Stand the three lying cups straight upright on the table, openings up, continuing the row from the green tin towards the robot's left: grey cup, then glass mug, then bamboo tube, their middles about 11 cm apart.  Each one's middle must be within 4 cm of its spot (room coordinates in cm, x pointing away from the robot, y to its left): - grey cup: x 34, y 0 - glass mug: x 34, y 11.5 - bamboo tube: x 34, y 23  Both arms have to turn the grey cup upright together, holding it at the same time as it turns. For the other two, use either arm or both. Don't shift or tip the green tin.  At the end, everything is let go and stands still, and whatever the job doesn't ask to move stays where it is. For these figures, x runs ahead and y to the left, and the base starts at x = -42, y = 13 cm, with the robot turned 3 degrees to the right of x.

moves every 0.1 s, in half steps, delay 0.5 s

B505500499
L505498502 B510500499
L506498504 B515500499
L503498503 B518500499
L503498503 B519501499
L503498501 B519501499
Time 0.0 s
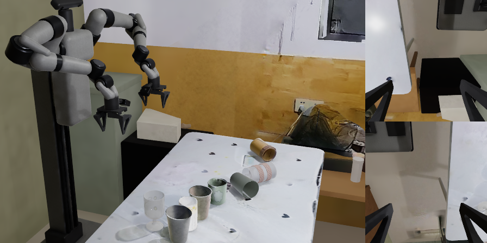C521 R428666650501600497592498461089e357579623 L463668740501600501407500536089e434580809

B519501499
B519501499
B519501498
B519501498
B519501499
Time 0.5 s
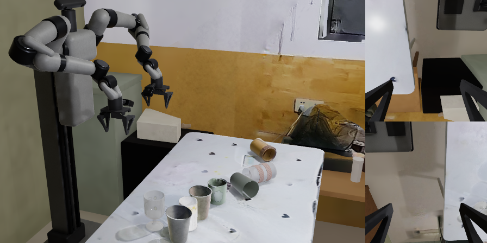C521 R432666648501600497592498461089e361579621 L467668738501600501407500536089e438580807

B519501499
B519501498
B519501498
B519502498
B519502498
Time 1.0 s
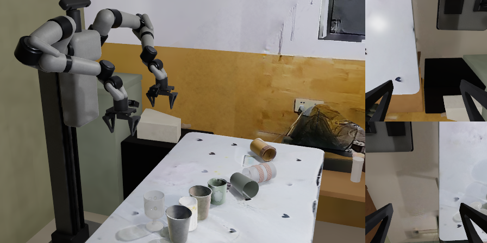C521 R438666646501600497592498461089e366579619 L472668735501600501407500536089e443580805

B519502499
B519502499
B519501498
B519501498
B519501498
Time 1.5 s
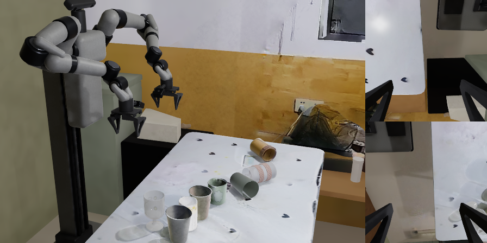C521 R443666643501600497592498460089e371579617 L478668733501600501407500536089e449580802

B519501498
B519501499
B519501498
B519502498
B519502498
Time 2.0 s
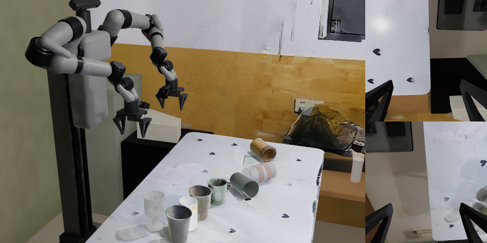C521 R448666641501600497592498460089e377579615 L484668730501600501407500537089e455580800

B519502499
B519501498
B519501498
B519501498
B519501498
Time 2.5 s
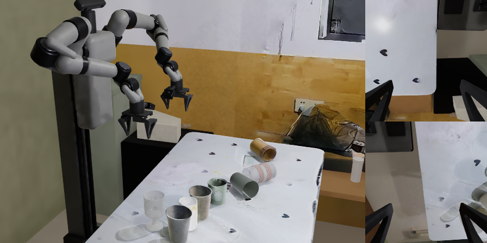C521 R454666638501600497591498459089e382579613 L490668727501600501407500537089e461580797

B519501498
B519501499
B519501499
B519501498
B519501498
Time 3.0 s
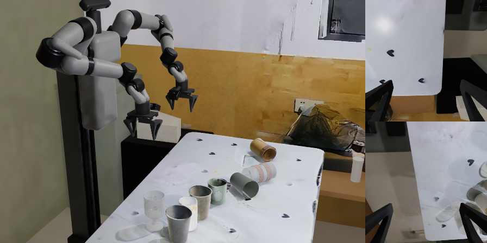C521 R460666635501600497591498459089e388579610 L496668724501600501407500537089e468580794

B519501498
B519501498
B519501499
B519501499
B519501498
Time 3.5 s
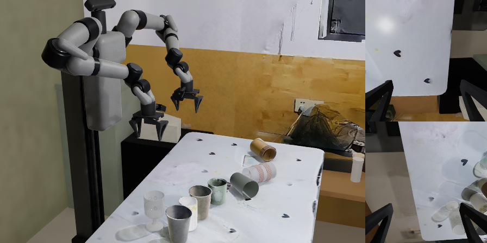C521 R465666633501600497591498459089e393579608 L501668722501600501407500538089e473580792

B519501498
B519501498
B519501498
B519501498
B519501498
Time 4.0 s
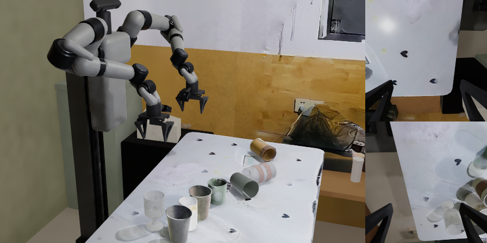C521 R471666630501600497591498458089e398579605 L508668719501600501408500538089e480580789

B519501499
B519501499
B519501498
B519501498
B519501498
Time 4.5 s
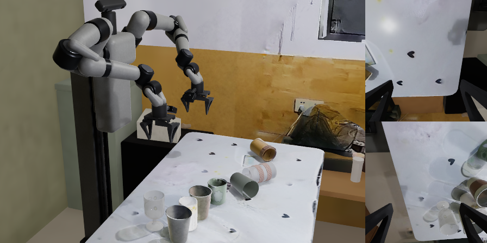C521 R475666628501600497591498458089e403579603 L513668716501600501408500538089e485580786

B519501498
B519501499
B519501498
B519501498
B519501498
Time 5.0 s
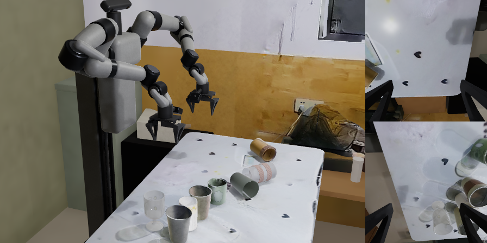C521 R481666625501600497591498458089e408579601 L519668714501600501408500539089e491580784

B519501498
B519501499
B519501499
B514501499
B510500499
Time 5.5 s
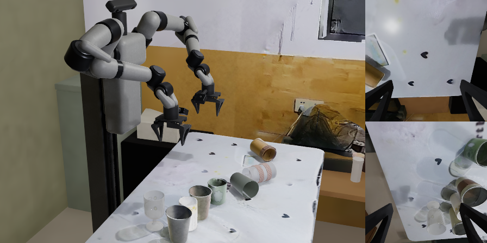C521 R486666623501600497590498457089e414579599 L524668711501600501408500539089e497580781

hold
hold
hold
hold
hold
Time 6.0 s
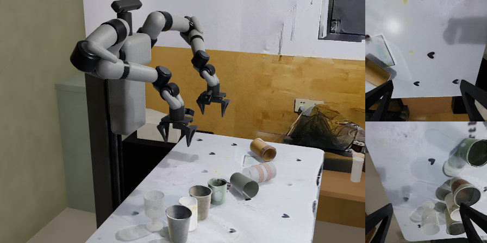C521 R492666620501600497590498457089e419579597 L530668708501600501408500540089e503580779

R526502504497490499500 L497500495497496508500
R552506507496480500500 L495502489494494516500
R585510513495468498500 L493502485491490524500
R603512518494462496500 L485506483489486529500
R610516519491460495500 L486506480488486532500e511502490
R610520519492458497500e585526518 L485506476488486532500e512502488
R609530520492460497500e585530522 L488500475487488530500
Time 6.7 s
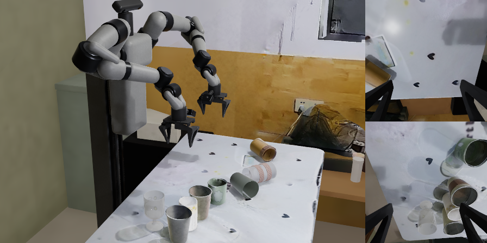C521 R494666619501600496591498460089e422580596 L530668707498600500408498538089e504580778

R603538518490462498500 L489498472486488531500
R599550523492462497500 L491502476486486533500
R597562524493462499500 L483506477489486534500
R598568521493464499500 L484504474486488533500
R597572524495464498500 L486502474486488533500
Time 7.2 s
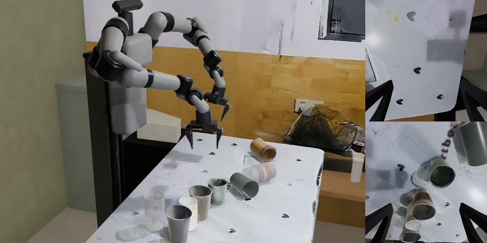C521 R519671622505599490599494491089e440588598 L527669703473596489407477528089e506582777

R584562525497468497500 L486504475486486533500
R570552523497474497500 L486502474486486533500
R550536519497482497500 L486502474486486533500
R537524514499488498500 L488502475486486533500
R518510511502494499500 L488502479488488527500
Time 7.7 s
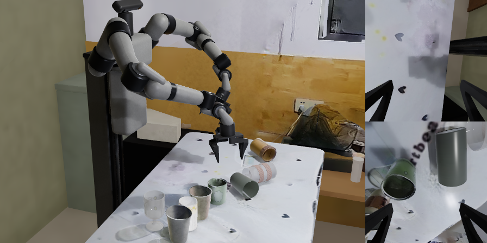C521 R546688624511598484596494527089e459600608 L524669697449582474414453520089e509587775

R511500504 L489500481490490522500
R503498503 L492498484492494517500
L497498488494496511500
L498498492496498506500
L500498496
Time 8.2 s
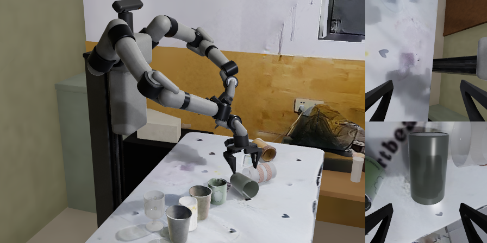C521 R556697627514598483591494540089e469607617 L522670692435565460426435516089e510593774

L503498497
L503498497
L502498495
hold
hold
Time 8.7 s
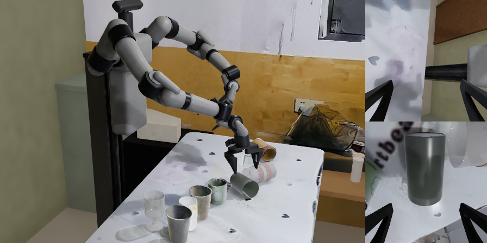C521 R557697628514598483591494540089e470607617 L520670690430556455432428515089e511596773

hold
hold
R504528494
R505556487500502500500
R500572485
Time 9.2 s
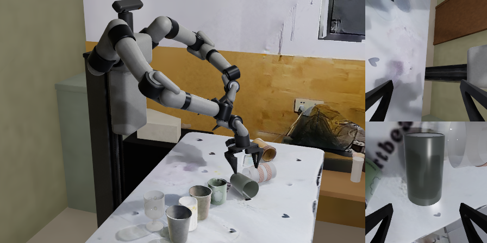C521 R557697628514598484591493540089e470608618 L520670689430555455433428515089e511597773

R498570496
R507558501
R510554502
R507540506
R502528510
R502510508500500500492
R503500507500500500492
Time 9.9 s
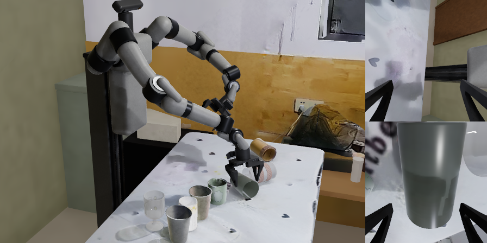C521 R558711623514597483592493539089e474614624 L520670689430555454433428515089e511597773

R500498500500502500484
R500498500500502500484
R499500498498502501484
R503498501498500501484
R499498498500500500492
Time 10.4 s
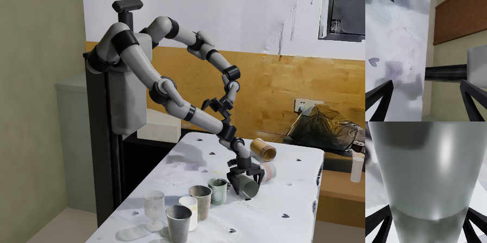C521 R559717623514598484592493540081e478617631 L520670689430555454433428515089e511597773

R500498500500500500492
R497478499500500500492
R498454501
R491436504506492493490 L497500495497496508500
R481430502510488489490 L495500489492492517500
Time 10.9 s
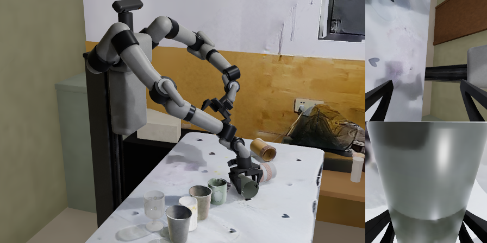C521 R559717624514598484592493539070e477616630 L520670689430555454433428515089e511597773

R460440505515482484490 L491502484490488527500
R451450509518480483490 L486504480488486532500
R448454515520478482490 L485504478487486535500
R450452521522476481490 L485504476485486535500
R453450526522474481490 L486502475485484535500
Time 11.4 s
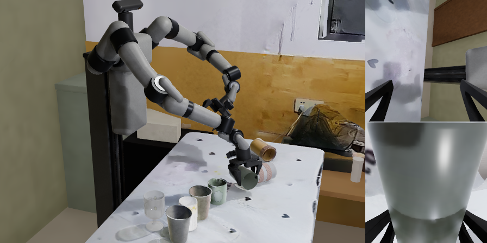C521 R558706629519598490589487545070e471612621 L520669688429550451436425515089e511599772

R451452527522474481490 L487504477487484535500
R451452527522476481490 L485504478487486535500
R450452530523476483490 L487502477487486535500
R450450530523474483490 L487502477487486535500
R453450531522474481490 L487504477487484535500
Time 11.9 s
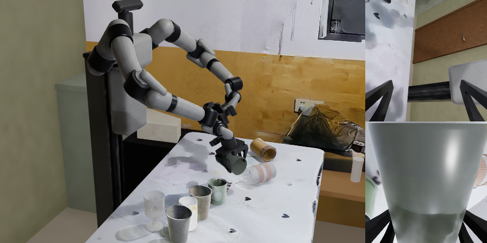C521 R548695635533594510576467556070e458604607 L518670684425525438456412517089e511606771

R450452530522474481490 L485504478488484536500
R449452532522474481490 L484504479488486536500
R449452532522474481490 L486504480488486536500
R450450534522474481490 L488502479488486536500
R456458529519478484490 L487504482490488531500
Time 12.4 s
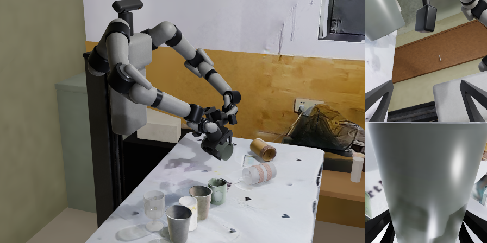C521 R535682645543581540552442562070e445597600 L515670677433493426483405525089e509618768

R461466525516482488490 L489502485490490527500
R471476518512486492490 L493500490493494519500
R476484515511490495490 L497500493497496512500
R486492509505494497490 L498500496499498507500
R491498504
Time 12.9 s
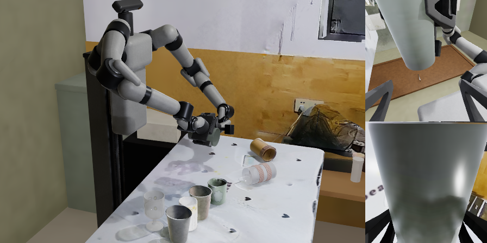C521 R525671652544566561530425559070e438593597 L513671672447468421505406534089e505626766

R495498503e492508497
R495498504e492508497
R496500502
R496502500
hold
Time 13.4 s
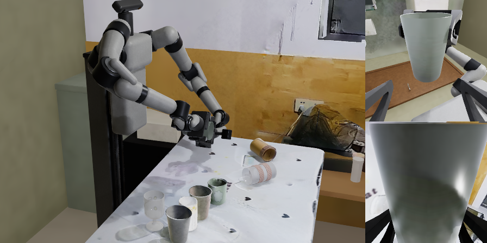C521 R520667655542558570520419555070e435592597 L512671670456459420514409539089e503631764

hold
hold
hold
hold
hold
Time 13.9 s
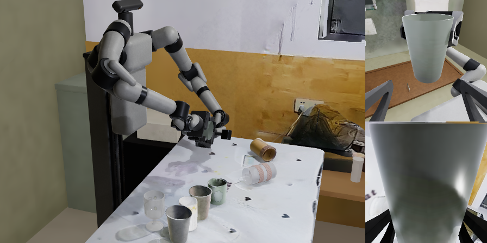C521 R520666656542558570520419555070e435593596 L512671670456459420514409539089e503631764

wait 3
R500498500500500500504 L490486474
L481472449
L476466443
L469466442
L462472442
Re492512497 L472476458
Re492512497 L482484475
L489492485
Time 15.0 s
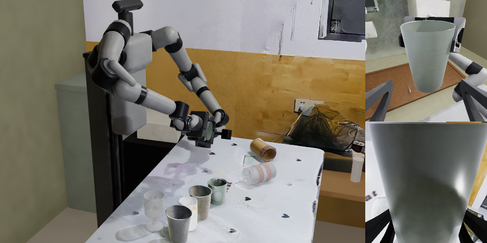C521 R519667656541558570520419555070e435593596 L511668665457460419514409538089e503631763

R496504500 L491494489500498500494
L493496494500498500494
R504498498 L495498498499500498488
L494500501499500498488
L494500501498500501488
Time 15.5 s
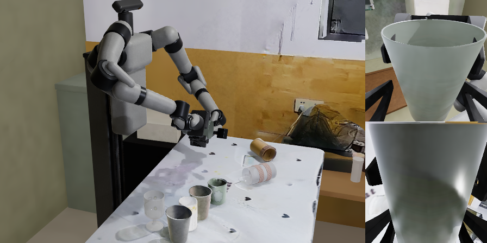C521 R519666656541558571520419555070e434594596 L506663655456459420515409538089e503634761

L494500501498500501488
L494500501500500500488
L496498500500500500488
L497498499500500500494
L497498499500500500494
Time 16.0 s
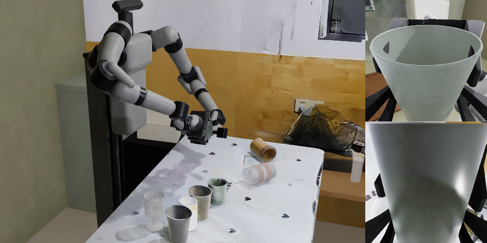C521 R519667656541558570520419555070e434594596 L506662654457459420514409539069e503634761

R507498497497502493500 L502500499497500493494
R514496496495502485500 L507502497493502485504
R523490494490502474500 L517504494490502474500
R531486490489502466500 L524504491487500466500
R534484487487502462500e483514497 L529504491485500463500
